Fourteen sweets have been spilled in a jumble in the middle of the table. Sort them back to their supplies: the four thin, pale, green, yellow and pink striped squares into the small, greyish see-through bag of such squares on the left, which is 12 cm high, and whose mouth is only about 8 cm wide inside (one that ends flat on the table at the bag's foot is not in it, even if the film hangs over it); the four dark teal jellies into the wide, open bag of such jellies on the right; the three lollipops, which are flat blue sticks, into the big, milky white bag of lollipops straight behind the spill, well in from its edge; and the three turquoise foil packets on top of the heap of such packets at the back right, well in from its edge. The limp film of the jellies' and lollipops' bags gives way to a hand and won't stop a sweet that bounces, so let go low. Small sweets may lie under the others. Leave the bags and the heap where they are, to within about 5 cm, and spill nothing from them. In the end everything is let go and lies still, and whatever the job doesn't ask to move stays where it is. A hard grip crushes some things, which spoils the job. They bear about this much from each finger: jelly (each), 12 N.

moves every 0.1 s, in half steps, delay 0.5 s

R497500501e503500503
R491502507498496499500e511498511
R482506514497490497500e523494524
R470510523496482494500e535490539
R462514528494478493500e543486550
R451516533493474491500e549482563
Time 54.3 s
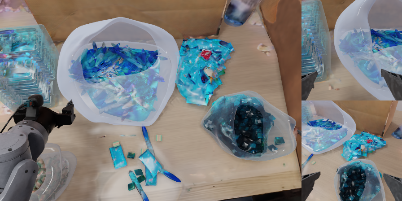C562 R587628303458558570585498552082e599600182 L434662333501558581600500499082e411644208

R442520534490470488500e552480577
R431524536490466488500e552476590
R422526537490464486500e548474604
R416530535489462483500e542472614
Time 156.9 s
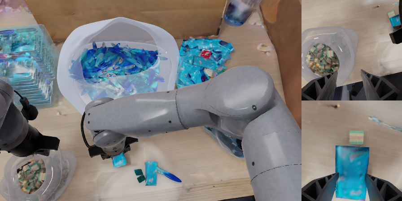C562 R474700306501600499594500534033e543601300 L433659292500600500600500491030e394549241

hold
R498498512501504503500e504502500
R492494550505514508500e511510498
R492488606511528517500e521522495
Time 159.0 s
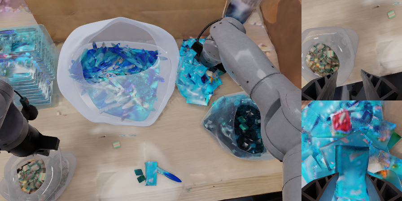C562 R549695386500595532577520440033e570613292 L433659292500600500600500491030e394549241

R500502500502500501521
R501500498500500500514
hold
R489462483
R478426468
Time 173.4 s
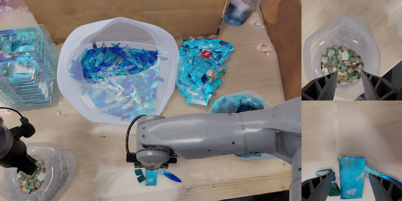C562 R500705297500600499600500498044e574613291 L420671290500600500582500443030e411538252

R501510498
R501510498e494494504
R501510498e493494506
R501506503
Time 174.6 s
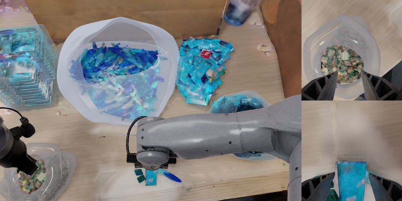C562 R500709297500600500600500498044e572613291 L420671290500600500582500443030e411538252

hold
R500498500
hold
R500500500500500500494
R500500500500500500494
R500500500500500500487
R500500500500500500487
R500500500500500500487
R500500500500500500487
R500500500500500500494
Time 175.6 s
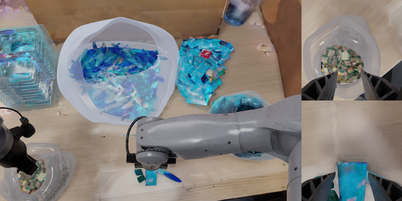C562 R500709297500600500600500498041e572613291 L420671290500600500582500443030e411538252

R500500500500500500494
R501454503500500500494
R503410503500500500504
R510390531
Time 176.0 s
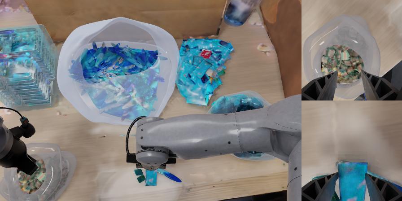C562 R500709297500600500600500498034e572613291 L420671290500600500582500443030e411538252

R522396549
R519438541
R507478520
hold
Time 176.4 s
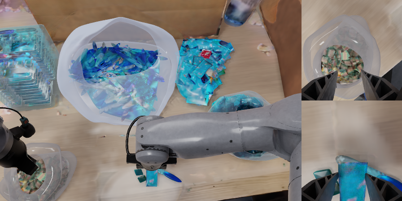C562 R500704296501600498600499498033e573611292 L420671290500600500582500443030e411538252

hold
hold
R500500504e500500500
R500502523502504501500e497500501
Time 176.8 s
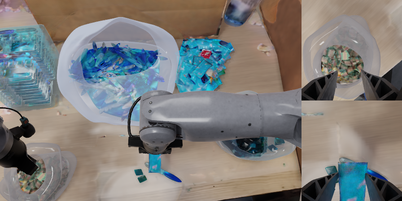C562 R503688303500600500600500498033e578603292 L420671290500600500582500443030e411538252

R497504552506508502500e495502502
R496504580509510504500e490504503
R496504601511514504500e488506504
R502506614511518504500e483508504
R510506628511520504500e483510506
R521504636513522505500e481510506
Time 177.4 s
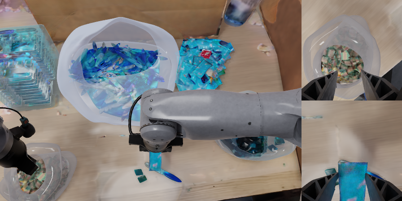C562 R503688306500600500600500496033e578603292 L420671290500600500582500443030e411538252

R533502639513524505500e481512506
R547502635511526504500e479512505
R557504631509526504500e476512506
R570506620507526503500e474512505
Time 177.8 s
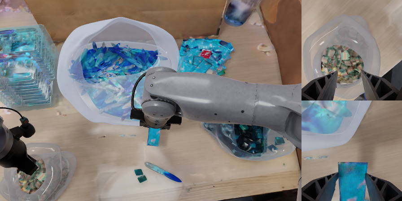C562 R503688326497600508599504487033e576604293 L420671290500600500582500443030e411538252

R577508606506528502500e474512505
R586512590504528501500e477512504
R588516574503526503500e478512502
R588518557501524503500e480512501
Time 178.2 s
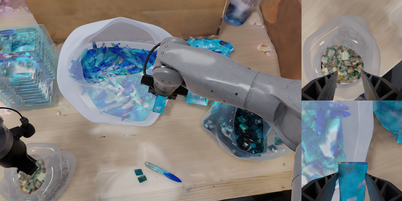C562 R511688354496598518595509471033e572605294 L420671290500600500582500443030e411538252

R585520541499522502500e480510501
R576522526497520501500e480510501
R569522515497518501500e482508502
R553520507497514503500e487506501
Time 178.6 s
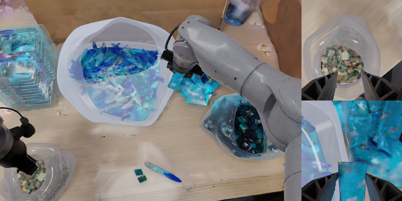C562 R527689375498597522589512455033e568607295 L420671290500600500582500443030e411538252

R540516502497510501500e489506500
R523510500498508499500e491504501
R507508498e496502500
R499504497
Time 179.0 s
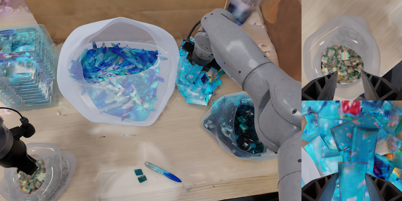C562 R543693383500597523581513443033e565609295 L420671290500600500582500443030e411538252

hold
hold
hold
hold
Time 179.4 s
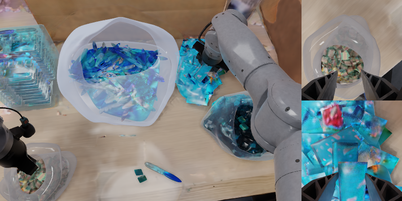C562 R551695384501598521577513437033e563610295 L420671290500600500582500443030e411538252

R503502499500500500516
R503504499500500500516
R500502500500500500511
R500500500
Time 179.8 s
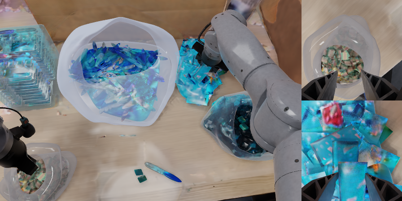C562 R550695384501598521577513437033e563610295 L420671290500600500582500443030e411538252

R487464484
R474428467
R463412456501498503494
R463412450502498501494
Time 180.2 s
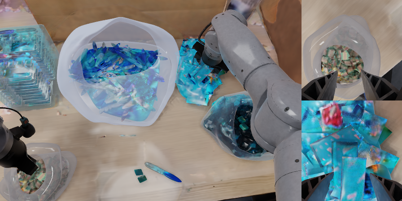C562 R550695384501598521577513437048e564610295 L420671290500600500582500443030e411538252

R475446469502498501490
R492480493502498501493
hold
hold
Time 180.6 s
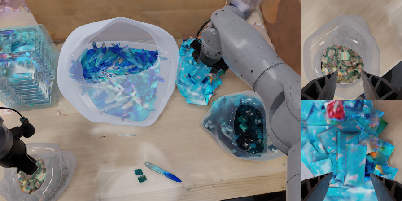C562 R547687379501598520576512437047e572608293 L420671290500600500582500443030e411538252

hold
R488504493500494500500e500502500
R456520470498478495500e496506500
R411542434495458490500e487514501
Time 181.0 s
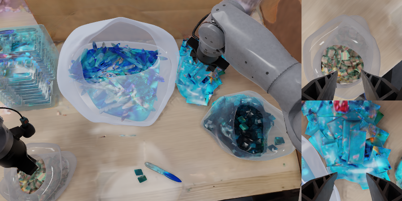C562 R543678374501598521577513437037e579606291 L420671290500600500582500443030e411538252

R372564392490440486500e480522503
R352576350488426487500e473526503
R349580312485416488500e472530500
R359576284483412489500e472530500
R381564267481414493500e470530499
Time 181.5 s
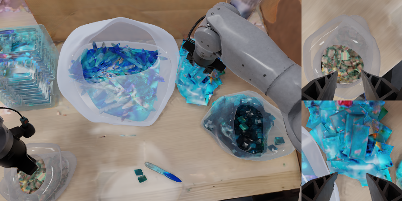C562 R538680370502598520583510445037e578607291 L420671290500600500582500443030e411538252

R408548268482420497500e475528497
R438532291483432500500e480524497
R461520331487448501500e482518497
R480508394491468501500e488512498
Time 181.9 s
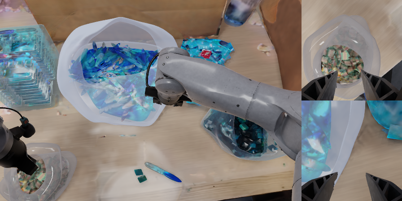C562 R511694340503599513600498493037e574611291 L420671290500600500582500443030e411538252

R490502453496486500500e494506500
R496500488
R499502497
R499502497
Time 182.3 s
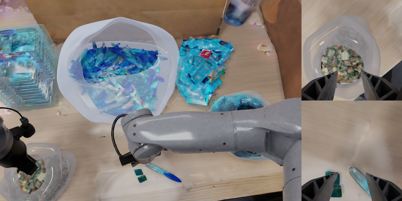C562 R495703298501600503590498543037e570616291 L420671290500600500582500443030e411538252

hold
hold
hold
hold
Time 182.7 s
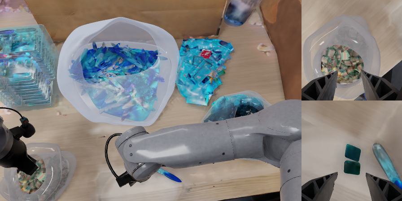C562 R493704288500600500586500552037e569617291 L420671290500600500582500443030e411538252

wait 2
R500506500500506500500
R500512500500510500500
R502516501500510500500
R502518501500510500500
R503522499500508500500e494494504
R503528499e491494507
R502518505
R502510507
R499502504500502500495
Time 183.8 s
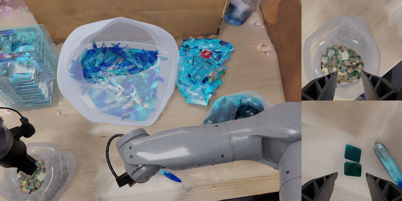C562 R493706288500600500588500547037e568618290 L420671290500600500582500443030e411538252

R501502503500502500495
R500500500500500500494
R499500502500500500494
R501500503500500500494
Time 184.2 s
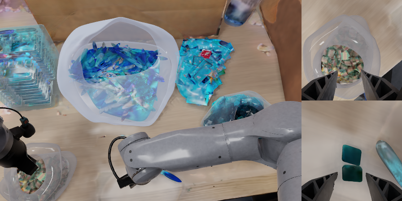C562 R493710288500600500589500545037e567618290 L420671290500600500582500443029e411538252

R501500503500500500494
R502500501500500500494
R501500503
hold
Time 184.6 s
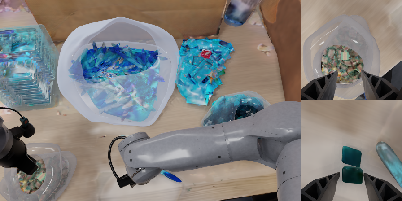C562 R493711288500600500590500544030e567618290 L420671290500600500582500443029e411538252

hold
hold
hold
R502454501
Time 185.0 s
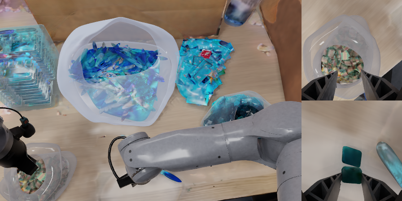C562 R493711288500600500590500544022e567618290 L420671290500600500582500443029e411538252

R504408501
R517388517
R539394527e548416514
R532438523e533438510
R513476518
hold
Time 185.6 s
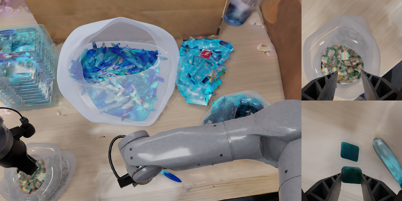C562 R494706287501600499590500544021e569616291 L420671290500600500582500443029e411538252

hold
hold
R519502512501504496500e509490499
R572504553504516491500e537464493
